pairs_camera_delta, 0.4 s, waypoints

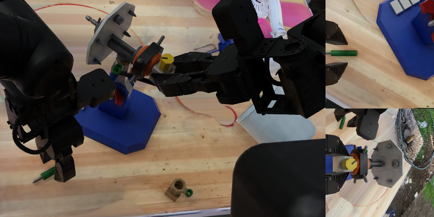R 5 -58 777, -71 -4 71, 56 -64 52, 30. L -200 105 863, -20 50 84, 61 74 -30, 35. Camera 850, 21 -50 -84

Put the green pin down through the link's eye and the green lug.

R: position x=+0 y=+2 z=+1 rotation rx=-0.3 ry=+0.1 rz=-0.4 grip=-12 | L: position x=-3 y=+8 z=+14 rotation rx=-0.2 ry=+0.2 rz=+0.4 grip=-35
